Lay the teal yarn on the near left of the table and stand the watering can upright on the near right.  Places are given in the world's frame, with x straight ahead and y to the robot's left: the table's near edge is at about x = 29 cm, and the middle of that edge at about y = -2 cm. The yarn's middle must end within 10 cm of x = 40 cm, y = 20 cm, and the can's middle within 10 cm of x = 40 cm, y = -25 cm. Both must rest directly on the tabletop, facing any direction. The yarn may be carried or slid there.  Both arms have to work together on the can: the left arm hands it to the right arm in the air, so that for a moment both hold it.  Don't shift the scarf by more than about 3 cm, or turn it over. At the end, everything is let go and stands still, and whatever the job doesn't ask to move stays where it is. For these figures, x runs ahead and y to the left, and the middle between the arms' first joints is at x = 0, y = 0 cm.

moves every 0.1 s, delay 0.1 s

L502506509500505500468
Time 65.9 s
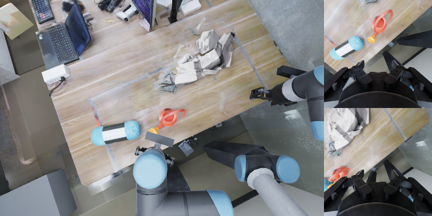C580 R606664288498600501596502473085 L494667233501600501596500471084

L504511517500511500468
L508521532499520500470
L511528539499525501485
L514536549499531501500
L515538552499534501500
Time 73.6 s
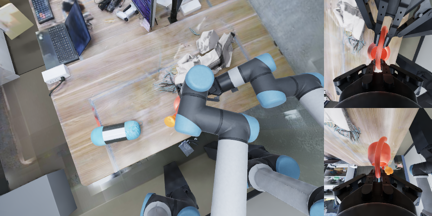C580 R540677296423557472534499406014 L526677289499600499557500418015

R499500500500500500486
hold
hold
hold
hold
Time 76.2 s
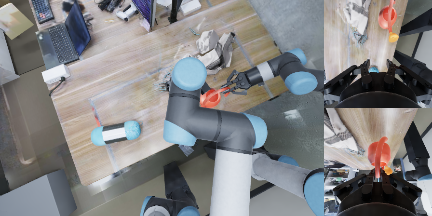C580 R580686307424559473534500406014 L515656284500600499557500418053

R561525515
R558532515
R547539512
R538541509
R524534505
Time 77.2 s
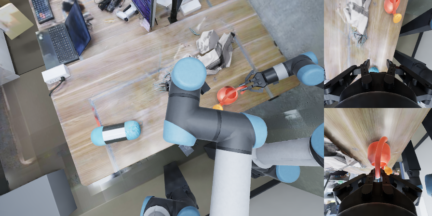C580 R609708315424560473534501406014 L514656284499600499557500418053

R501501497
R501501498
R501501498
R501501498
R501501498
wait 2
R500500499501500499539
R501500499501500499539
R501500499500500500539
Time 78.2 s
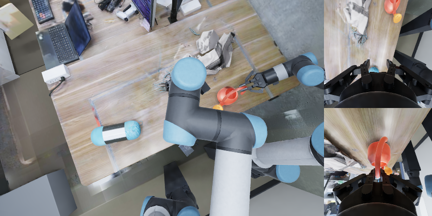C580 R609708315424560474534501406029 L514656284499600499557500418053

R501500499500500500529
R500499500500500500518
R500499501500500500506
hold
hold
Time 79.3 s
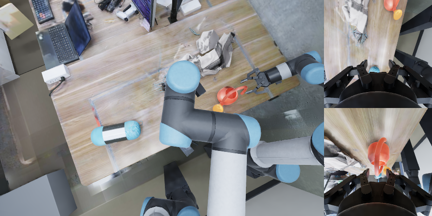C580 R614705316424559473534501406053 L508660282500600499554500416078

R530463510 L446534479500509499507
R526459509 L443536477501511500500
R520457507 L440537477501511500500
R516457505 L440537476500511500500
R511466503 L440537477500510500500
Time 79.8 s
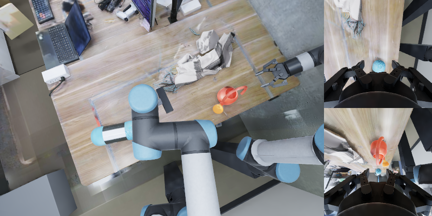C580 R625685320424559473534501406053 L479678271500600500538500407085

R508473502 L440539476500510500500
R504487501 L441540477500511500500
R503494501 L441541477500511499500
L443544477500509499500
L445546477500507499500
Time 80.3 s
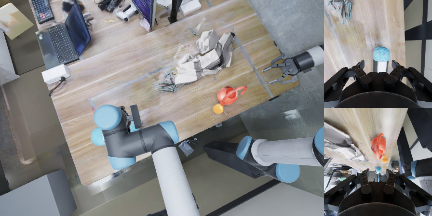C580 R626680321424559473534501406053 L452696261500600501523500403085

L453544480499504500500
L459541483
L471532488
L480525491
L492513495
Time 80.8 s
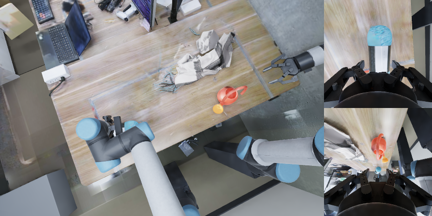C580 R627680321424559473534501406053 L437709255500600500520500402085

L497507497
L501503499
L501502499
L501502499
L501502499
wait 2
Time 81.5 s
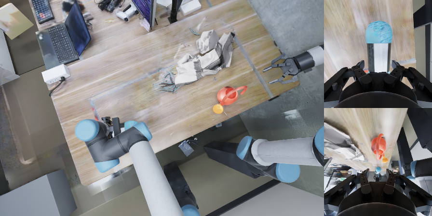C580 R627680321424560473534501406053 L436711254500600500520500402085

hold
L502508499500499500500
L503516497500498500500
L503523496
L502524497500498500500
L501520499
L501516499
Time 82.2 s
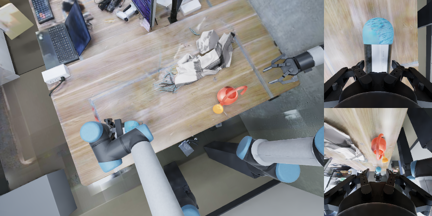C580 R627680321424560473534501406053 L437720253500600500523500403085

L501512500
L501511500
L500507500
L501504499
L501502499
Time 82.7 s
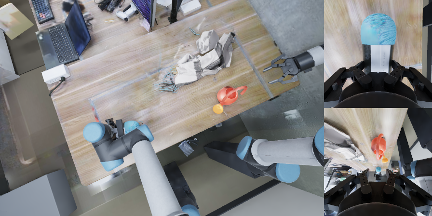C580 R627680321424560473534501406053 L437723253500600500523500403085

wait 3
L510501500
L519501501
L533500502
L540500503
L547500503
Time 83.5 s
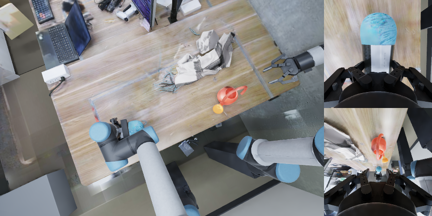C580 R627680321424560473534501406053 L448723254500600500523500403085

L548501503
L549500503
L550500503
L550500503
L550500503
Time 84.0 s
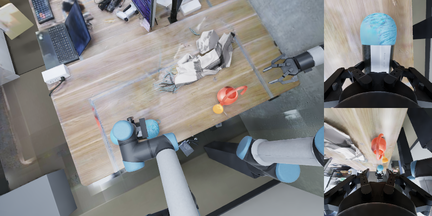C580 R627680321424560473534501406053 L468723255500600500523500403085

L549500503
L549500503
L545500503
L540500502
L530500501
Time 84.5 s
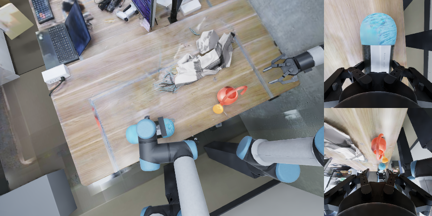C580 R627680321424560473534501406053 L489724257500600500523500403085

L523500501
L513500500
L507500500
L502500499
hold
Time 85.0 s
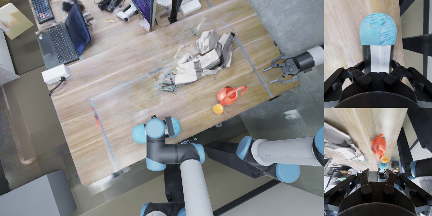C580 R627680321424560473534501406053 L494724257500600500523500403085

hold
L501491499
L501482500
L501466500
L500457502
L500445502
L500441503
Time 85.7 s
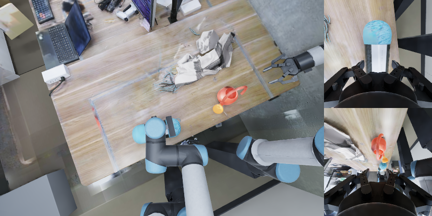C580 R627680321424560473534501406053 L494707257500600499523499403085

L500444502
L500452502
L500465502
L500473502
L500485502
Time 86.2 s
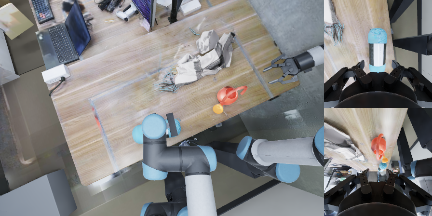C580 R627680321424560473534501406053 L494690257500600499523499403085

L500491502
L500496502
L500497502
L500498501
hold
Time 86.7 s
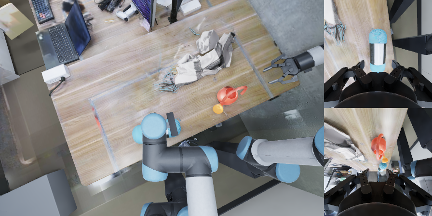C580 R627680321424560473534501406053 L494689257500600500523499403085

hold
hold
hold
hold
hold
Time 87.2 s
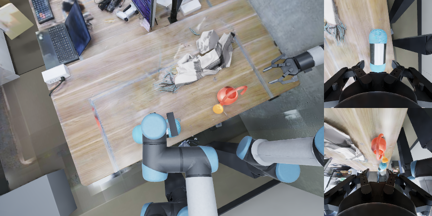C580 R627680321424560473534501406053 L494689257500600500523500403085

hold
hold
hold
hold
hold
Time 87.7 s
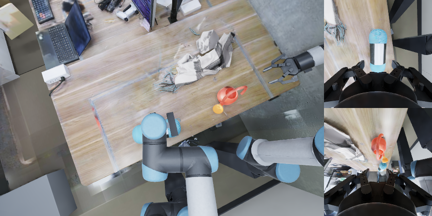C580 R627680321424560473534501406053 L494689257500600500523500403085

done
